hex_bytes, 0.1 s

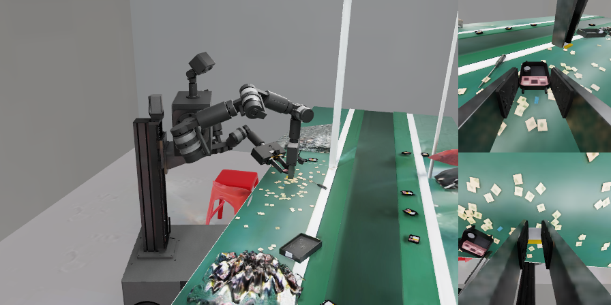R 280 729 1696, -3 100 0, -23 -1 -97, 14. L 261 742 1805, 57 42 -70, -78 0 -63, 37. Base. Head -21 47. Camera 824, 0 34 94, 100 0 0

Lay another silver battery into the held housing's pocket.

7C97828087FF801967FFF800800800800800800B19800800800800800
